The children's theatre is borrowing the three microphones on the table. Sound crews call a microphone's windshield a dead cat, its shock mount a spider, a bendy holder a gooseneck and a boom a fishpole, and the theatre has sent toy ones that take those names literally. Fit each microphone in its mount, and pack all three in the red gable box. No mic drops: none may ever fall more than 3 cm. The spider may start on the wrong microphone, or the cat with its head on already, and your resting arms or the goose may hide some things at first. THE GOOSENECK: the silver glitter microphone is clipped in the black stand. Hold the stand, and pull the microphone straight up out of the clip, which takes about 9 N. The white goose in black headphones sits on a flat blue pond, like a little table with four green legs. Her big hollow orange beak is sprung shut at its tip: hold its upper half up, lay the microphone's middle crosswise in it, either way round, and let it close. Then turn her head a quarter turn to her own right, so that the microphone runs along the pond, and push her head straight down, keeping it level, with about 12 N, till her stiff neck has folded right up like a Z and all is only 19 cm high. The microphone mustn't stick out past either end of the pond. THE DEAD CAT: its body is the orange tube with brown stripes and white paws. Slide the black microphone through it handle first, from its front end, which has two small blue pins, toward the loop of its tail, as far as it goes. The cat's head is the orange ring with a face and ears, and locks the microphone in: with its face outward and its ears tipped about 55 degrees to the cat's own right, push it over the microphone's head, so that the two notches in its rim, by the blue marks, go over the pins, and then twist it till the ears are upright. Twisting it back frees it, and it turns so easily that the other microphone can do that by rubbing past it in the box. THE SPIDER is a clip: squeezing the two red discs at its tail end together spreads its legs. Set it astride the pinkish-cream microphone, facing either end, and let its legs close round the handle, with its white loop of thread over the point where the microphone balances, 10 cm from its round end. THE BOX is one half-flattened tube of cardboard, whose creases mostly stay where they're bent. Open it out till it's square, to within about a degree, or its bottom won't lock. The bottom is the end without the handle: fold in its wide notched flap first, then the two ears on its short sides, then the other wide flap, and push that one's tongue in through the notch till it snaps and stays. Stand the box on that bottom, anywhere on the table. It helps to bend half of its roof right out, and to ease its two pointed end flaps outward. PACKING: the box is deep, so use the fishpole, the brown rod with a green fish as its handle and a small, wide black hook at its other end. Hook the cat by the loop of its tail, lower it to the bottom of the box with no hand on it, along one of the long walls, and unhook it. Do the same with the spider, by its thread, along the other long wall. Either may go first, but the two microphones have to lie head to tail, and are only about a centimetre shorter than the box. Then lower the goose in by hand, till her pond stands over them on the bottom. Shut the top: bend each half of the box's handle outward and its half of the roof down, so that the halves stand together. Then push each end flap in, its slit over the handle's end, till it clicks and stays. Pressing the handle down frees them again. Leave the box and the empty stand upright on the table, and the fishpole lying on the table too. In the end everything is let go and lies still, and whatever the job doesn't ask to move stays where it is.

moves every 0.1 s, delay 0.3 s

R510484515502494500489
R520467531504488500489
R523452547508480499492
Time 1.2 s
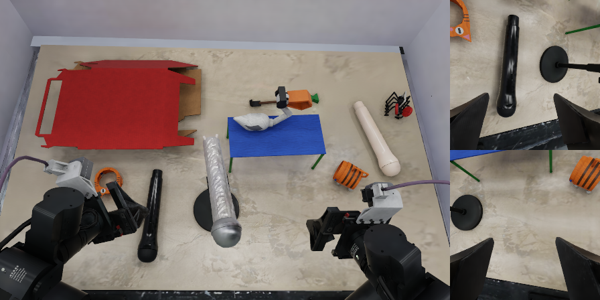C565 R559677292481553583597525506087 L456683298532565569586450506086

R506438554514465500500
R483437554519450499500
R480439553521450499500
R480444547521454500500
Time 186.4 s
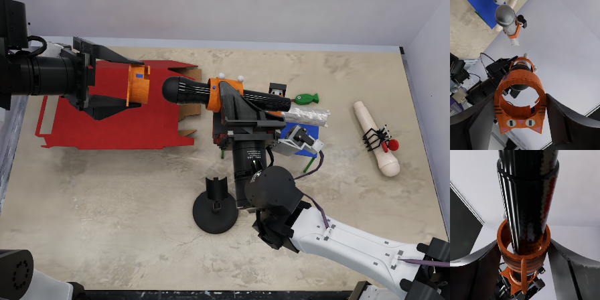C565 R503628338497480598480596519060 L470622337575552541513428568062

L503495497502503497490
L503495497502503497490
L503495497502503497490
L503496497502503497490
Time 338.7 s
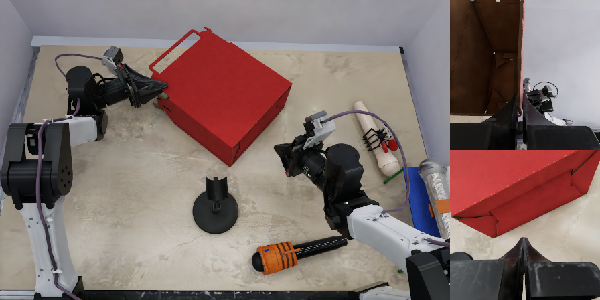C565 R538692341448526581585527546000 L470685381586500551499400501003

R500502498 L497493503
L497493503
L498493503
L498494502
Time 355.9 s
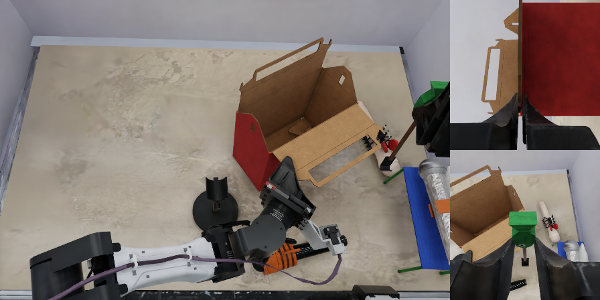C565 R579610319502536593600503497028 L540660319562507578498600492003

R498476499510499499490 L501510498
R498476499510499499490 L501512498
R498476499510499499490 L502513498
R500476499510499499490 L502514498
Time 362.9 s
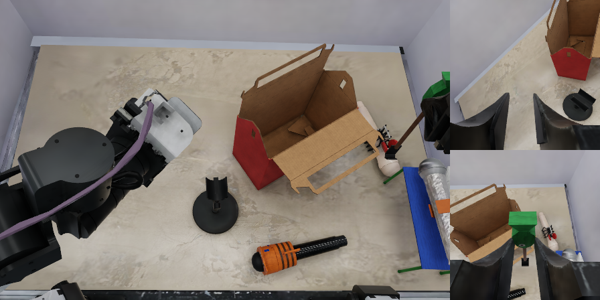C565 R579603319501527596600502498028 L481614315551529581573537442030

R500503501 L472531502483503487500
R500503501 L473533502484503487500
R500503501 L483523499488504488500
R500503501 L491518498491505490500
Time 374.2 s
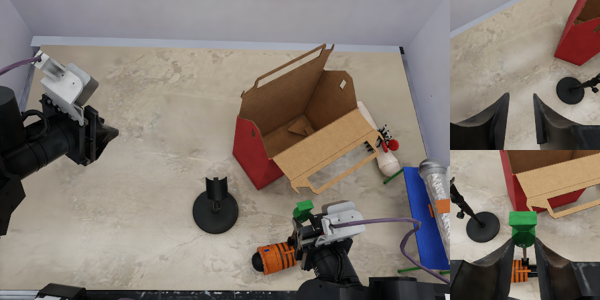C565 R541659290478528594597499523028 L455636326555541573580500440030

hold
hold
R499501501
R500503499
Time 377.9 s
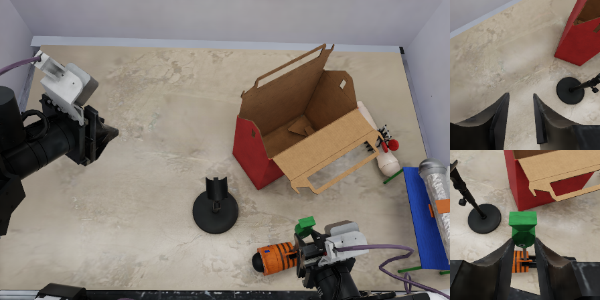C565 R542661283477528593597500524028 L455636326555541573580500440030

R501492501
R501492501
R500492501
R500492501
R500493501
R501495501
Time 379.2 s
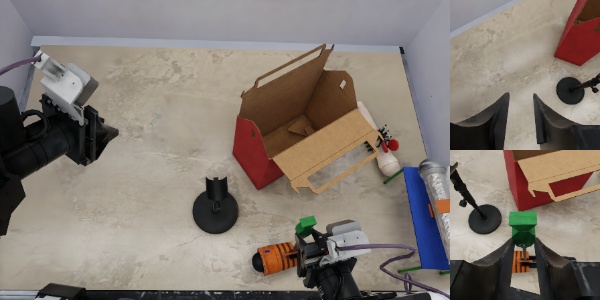C565 R542661283478528593597500523028 L455636326555541573580500440030

R500498501
R500498501
R500498501
R500494500
R500490500
R500487499
R500486499
R501486499
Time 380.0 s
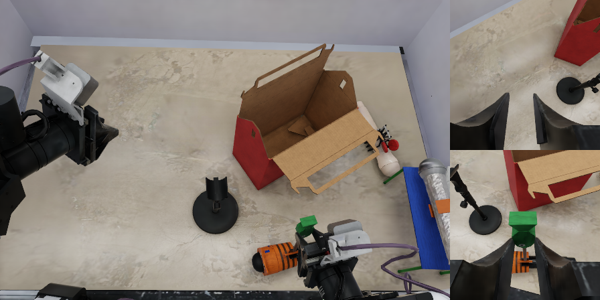C565 R542659283478528593597501523028 L455636326555541573580500440030

R501485500
R502484501
R502485501
R502490501
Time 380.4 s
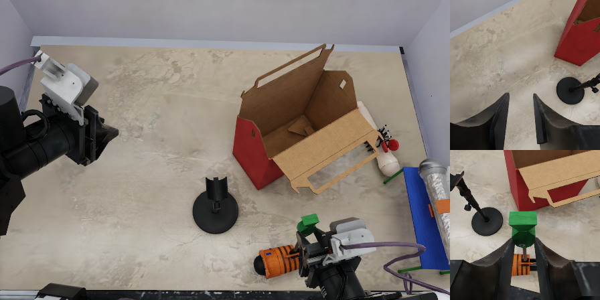C565 R542655283478528593597501523028 L455636326555541573580500440030

R501494501
R501498501
hold
hold
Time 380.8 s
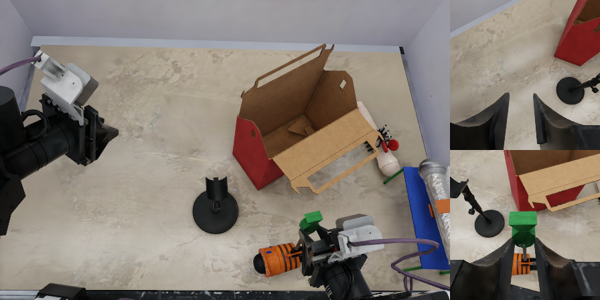C565 R542651283477528593597502523028 L455636326555541573580500440030

hold
hold
hold
hold
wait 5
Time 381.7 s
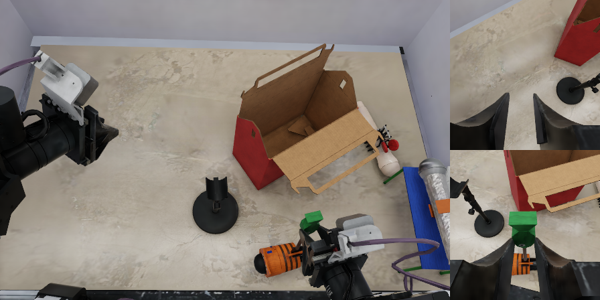C565 R542651283477528593597502523028 L455636326555541573580500440030

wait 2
R495484497501495502490
R489469493501489504490
R486458491501485505490
R483457489501482504490
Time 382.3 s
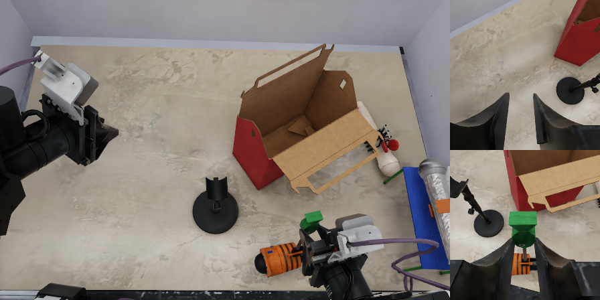C565 R542651283477528593597501523028 L455636326555541573580500440030

R485458490502483503490
R484457490502483501490
R481455490503484500490
R479453489503485499490
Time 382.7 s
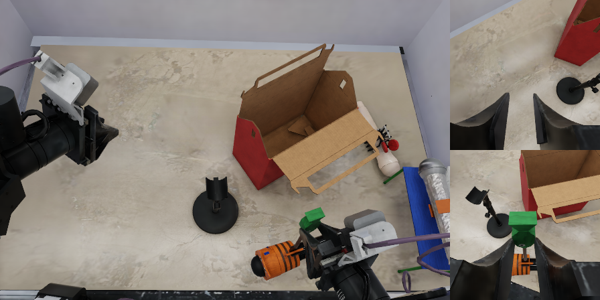C565 R540639282465525591594504535028 L455636326555541573580500440030

R479451489503485500490
R479450489502485501490
R482450491502486502490
R485448492502486503490
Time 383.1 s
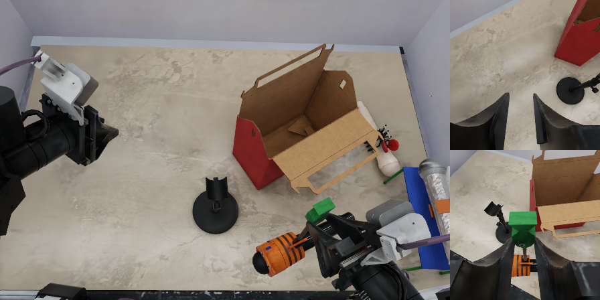C565 R538624281456519588589503545028 L455636326555541573580500440030

R487448498503487503490
R488448503503488503490
R490456512503490503490
R491460517503490503490
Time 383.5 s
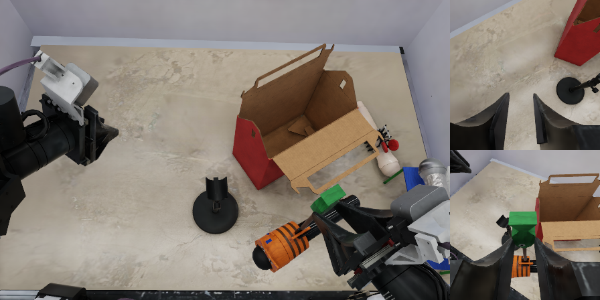C565 R536607281448515584585502552028 L455636326555541573580500440030

R490469521503489503490
R487473522504487504490
R483476523504485505490
R480476523505483506490
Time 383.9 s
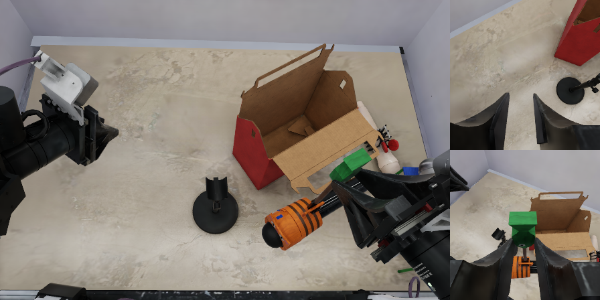C565 R540595288452512587588500548028 L455636326555541573580500440030

R477473524506482507490
R476470525507481508490
R475469526508480509490
R477468528509481509490
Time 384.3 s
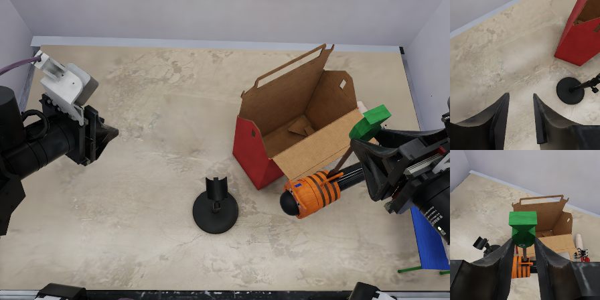C565 R546593301460515590591497541028 L455636326555541573580500440030

R477469530510481508490
R477470532510481507490
R479469532512482507490
R481468533512483507490
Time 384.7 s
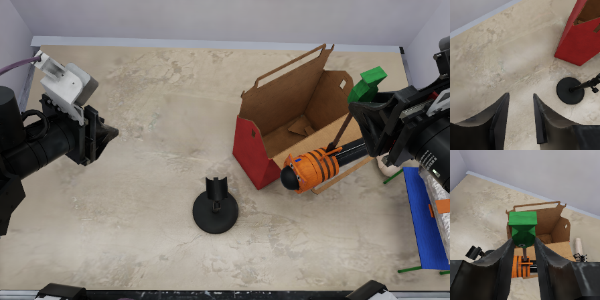C565 R547593313459518589591500542028 L455636326555541573580500440030

R481470535512483506490
R482469535512484506490
R482470522513485505490
R482473518512486505490
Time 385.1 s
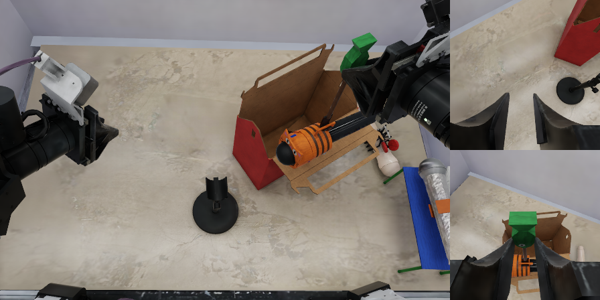C565 R547593327455520587589503545028 L455636326555541573580500440030

R483474514512486504490
R485472512513487504490
R486479510512489504490
R484486504510489503490
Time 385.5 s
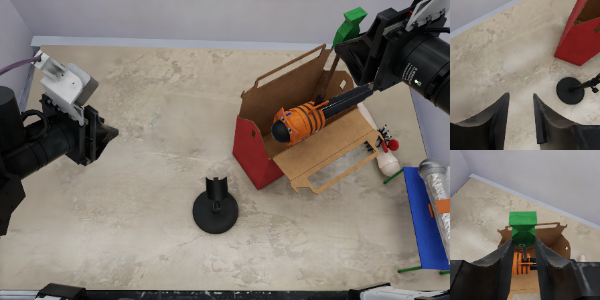C565 R546594337451520585587504549028 L455636326555541573580500440030

R484487500509490503490
R484488497509490503490
R484486495509490504490
R485486495509491504490
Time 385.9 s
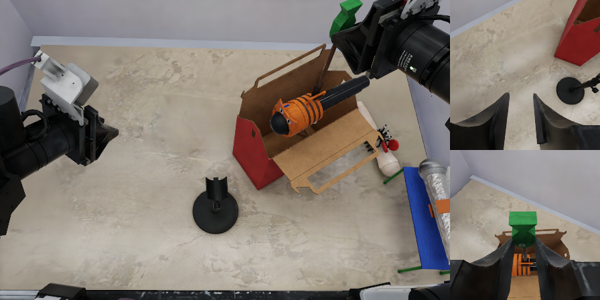C565 R546595342450520584586504550028 L455636326555541573580500440030

R485483493509491504490
R485481493510491504490
R485480492510491505490
R485479491510491505490
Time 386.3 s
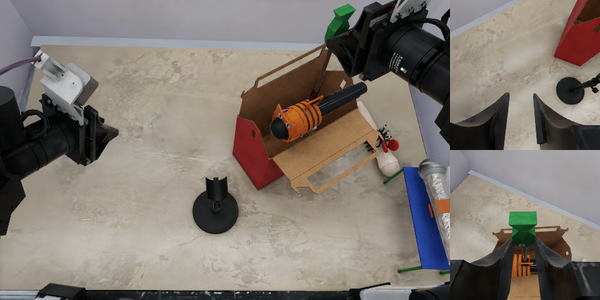C565 R545600344450523584586505550028 L455636326555541573580500440030

R485478491510491505490
R485475491511491505490
R485475491511491505490
R485475491510491505490
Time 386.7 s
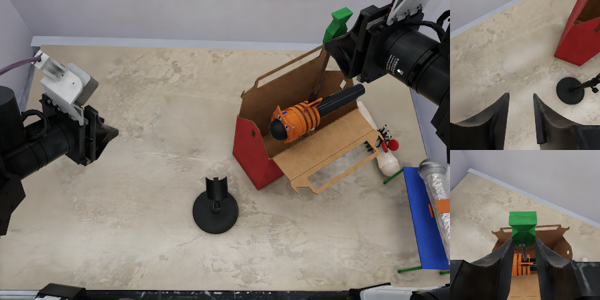C565 R545601344450524583586505550028 L455636326555541573580500440030

R485476491510491505490
R485476491510491505490
R485476491510491505490
R485476491510491505490
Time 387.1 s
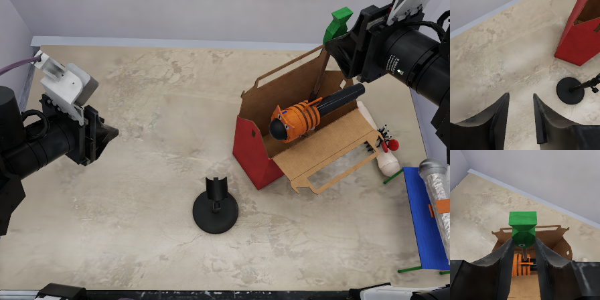C565 R545601344450523584586505550028 L455636326555541573580500440030

R485476491510491505490
R485477491510492504490
R486479493508492504490
R490484497506494503490
R493490501504496502490
R494492502504497502490
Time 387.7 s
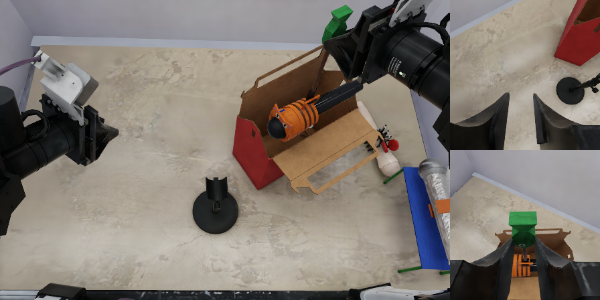C565 R544598342447519583585504553028 L455636326555541573580500440030

R495492502504497502490
R495492502503497502490
R495493502503497502490
R495492501503497502490
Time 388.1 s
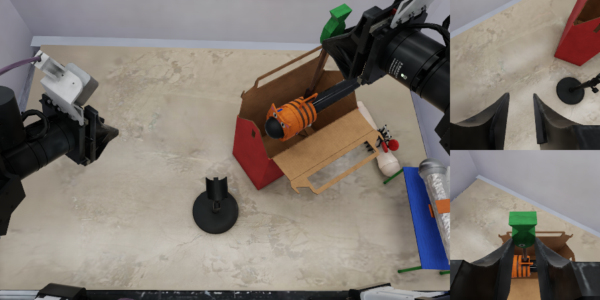C565 R543597341446517582584504555028 L455636326555541573580500440030

R495493501503497502490
R495492501503497502490
R495493502503497502490
R495493502503497502490
R495493502503497502490
R496493502503497502490
R496493502503497502490
R496493502503498502490
R497495502
R498496502
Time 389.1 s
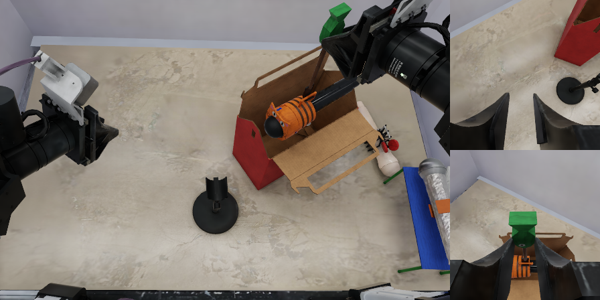C565 R542596341445516582583504555028 L455636326555541573580500440030

R498497502
R498496501
R498496501
R498496501
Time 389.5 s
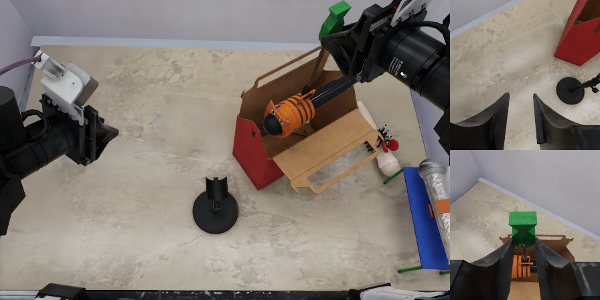C565 R542596342444515582583503556028 L455636326555541573580500440030

R498496501
R498496501
R498496501
R498496501
R498496501
R498496501
R498496501
R498496501
R498498500
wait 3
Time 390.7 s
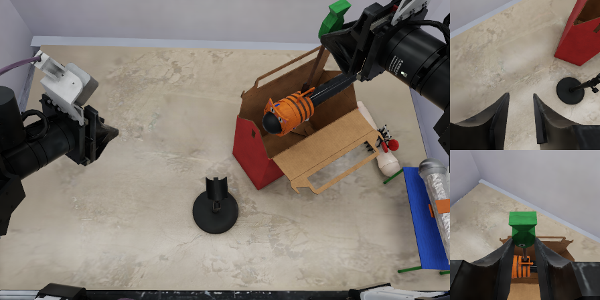C565 R542595342444514582583503556028 L455636326555541573580500440030

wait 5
R501500501
R504501504500499500490
R505502505
R505502505
R505502506
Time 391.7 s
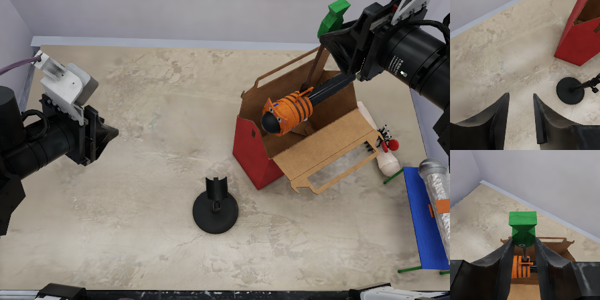C565 R541595342443513581582504557028 L455636326555541573580500440030

R504503506
R505503506
R505503506
R505503506
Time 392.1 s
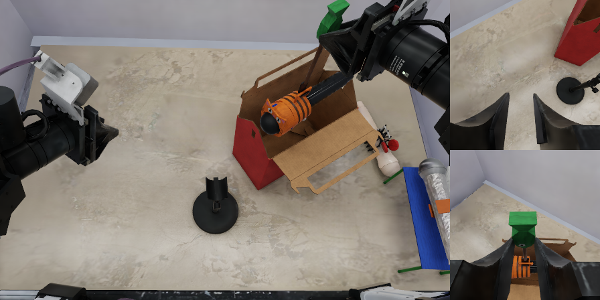C565 R541595342441513580581504559028 L455636326555541573580500440030

R505503506
R505503506
R505503506
R505503506
R503503505
R501503504
R500503504
R500503504
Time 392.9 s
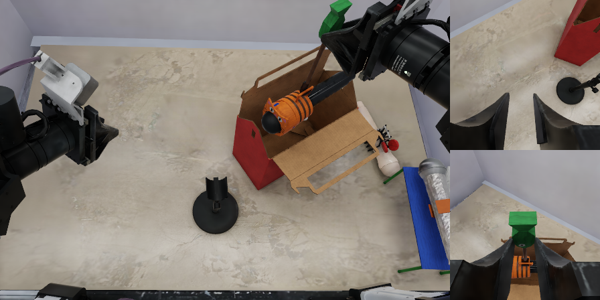C565 R542595342442512580581504558028 L455636326555541573580500440030

R500503504
R500503504
R500503504
R500503503
R500502502
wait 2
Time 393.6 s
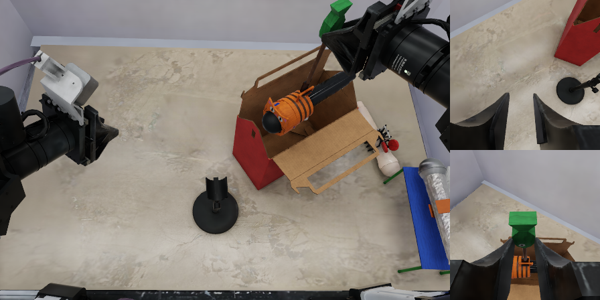C565 R542595343442513580581504558028 L455636326555541573580500440030

R500504500
R500509500
R499515501500500498490
R500515498
R500509495503500498490
R499506493505500498490
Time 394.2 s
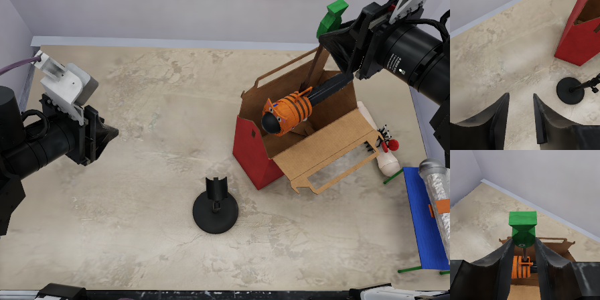C565 R542599344442515580581505558028 L455636326555541573580500440030

R499504493505500499490
R500505495505500499490
R499507496504501499490
R499509497504501498490
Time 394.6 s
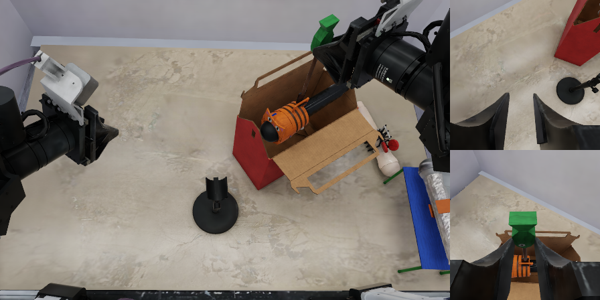C565 R542606345442518580581506558028 L455636326555541573580500440030

R498517498503501498490
R497524498502500497490
R495530498502500497490
R494532499502500497490
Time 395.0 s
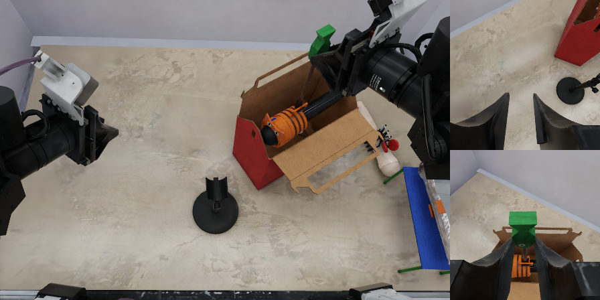C565 R542611345443518580582505557028 L455636326555541573580500440030

R494532499502500497490
R495529500503500498490
R495528500504500498490
R495528500504500497490
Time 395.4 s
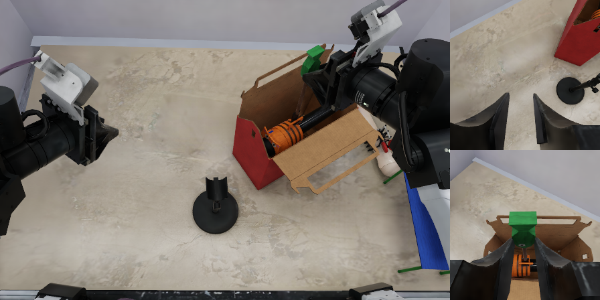C565 R542625345443523579582506557028 L455636326555541573580500440030

R495527499504499497490
R495525499504499498490
R497519498504500498490
R498514496505500499490
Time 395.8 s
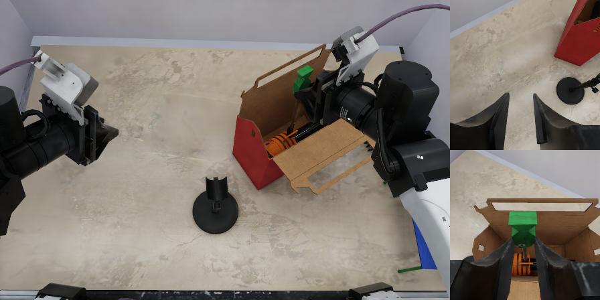C565 R541638346444527578582506557028 L455636326555541573580500440030

R499508495506500499490
R500507493506499500490
R500508493505499500490
R501509494504499500490
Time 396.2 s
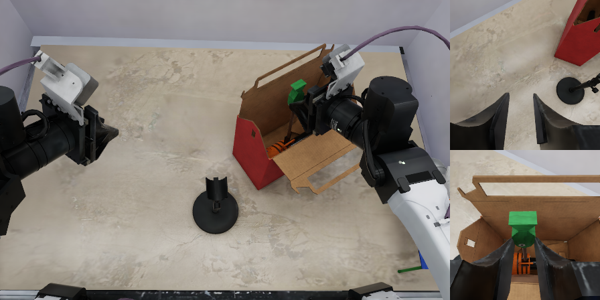C565 R541649346444529578582506557028 L455636326555541573580500440030

R500505495504499500490
R499503495504499500490
R498502495504499500490
R498503495503499499490
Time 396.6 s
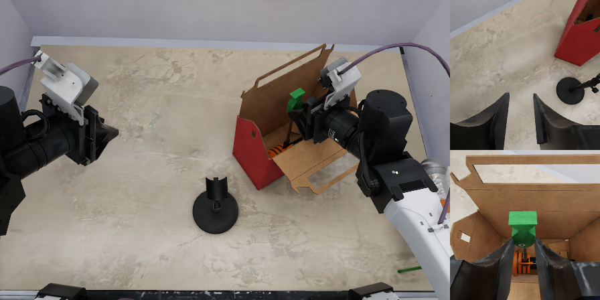C565 R541654345444527578582505557028 L455636326555541573580500440030

R499506496
R499508496
R499510496
R499512496499499499490
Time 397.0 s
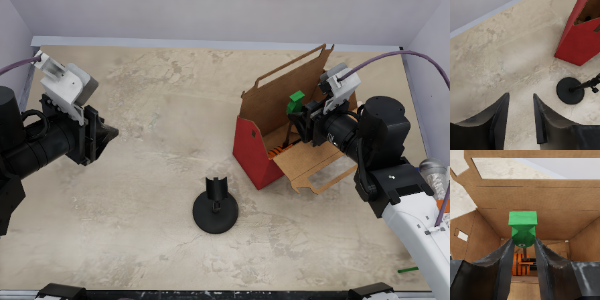C565 R542655345444525579582504557028 L455636326555541573580500440030

R499512496
R499511496
R498510495
R498508495
